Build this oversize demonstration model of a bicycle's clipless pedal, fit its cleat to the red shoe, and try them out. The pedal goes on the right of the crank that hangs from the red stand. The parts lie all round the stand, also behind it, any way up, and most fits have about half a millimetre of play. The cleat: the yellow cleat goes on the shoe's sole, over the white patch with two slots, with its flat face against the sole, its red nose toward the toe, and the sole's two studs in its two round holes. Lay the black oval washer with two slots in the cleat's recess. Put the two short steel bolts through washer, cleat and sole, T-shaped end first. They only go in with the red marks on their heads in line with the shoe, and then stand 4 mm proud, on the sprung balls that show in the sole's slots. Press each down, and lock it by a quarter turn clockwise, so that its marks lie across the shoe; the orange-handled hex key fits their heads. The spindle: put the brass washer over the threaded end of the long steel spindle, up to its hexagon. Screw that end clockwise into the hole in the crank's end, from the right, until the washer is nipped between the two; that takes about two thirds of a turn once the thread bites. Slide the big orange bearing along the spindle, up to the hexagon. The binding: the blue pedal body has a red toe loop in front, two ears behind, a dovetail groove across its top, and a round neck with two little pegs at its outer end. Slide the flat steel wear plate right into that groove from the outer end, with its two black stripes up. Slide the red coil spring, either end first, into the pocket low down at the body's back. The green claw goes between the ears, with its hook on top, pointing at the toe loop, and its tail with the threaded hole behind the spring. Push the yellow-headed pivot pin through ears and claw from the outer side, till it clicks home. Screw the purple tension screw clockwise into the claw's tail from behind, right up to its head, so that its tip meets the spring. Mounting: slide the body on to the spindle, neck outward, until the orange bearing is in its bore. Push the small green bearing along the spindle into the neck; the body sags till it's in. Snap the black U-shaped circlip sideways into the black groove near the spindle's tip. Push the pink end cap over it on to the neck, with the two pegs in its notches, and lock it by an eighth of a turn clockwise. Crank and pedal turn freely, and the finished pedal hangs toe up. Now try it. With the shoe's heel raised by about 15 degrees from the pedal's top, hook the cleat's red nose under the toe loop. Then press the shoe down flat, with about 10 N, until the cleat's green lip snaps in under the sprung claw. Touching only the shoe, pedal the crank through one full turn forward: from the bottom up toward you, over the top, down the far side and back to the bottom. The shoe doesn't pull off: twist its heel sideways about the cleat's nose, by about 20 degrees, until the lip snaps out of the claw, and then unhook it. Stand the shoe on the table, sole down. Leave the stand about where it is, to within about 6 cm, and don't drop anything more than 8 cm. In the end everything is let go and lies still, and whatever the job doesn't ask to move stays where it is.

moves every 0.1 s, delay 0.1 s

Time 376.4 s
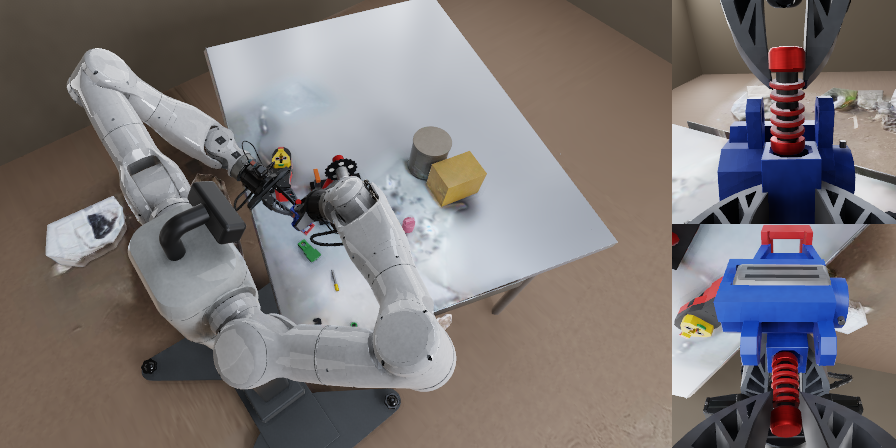C560 R472729398449572547439508421015e526665292 L471744400577523441438507422025e365670439

R498504501
R499505501
R499505500
R499505501
